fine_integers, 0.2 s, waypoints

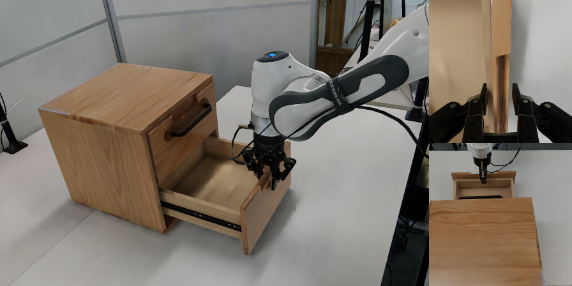R 513 35 128, 5 1 -100, -99 -9 -5, 34. Camera 128 733 765, 52 -67 -53, -82 -56 -9
51326,3520,12762,-22864,20876,-490,3435

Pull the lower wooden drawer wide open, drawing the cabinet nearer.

49650,3375,12765,-22975,20987,-336,3410
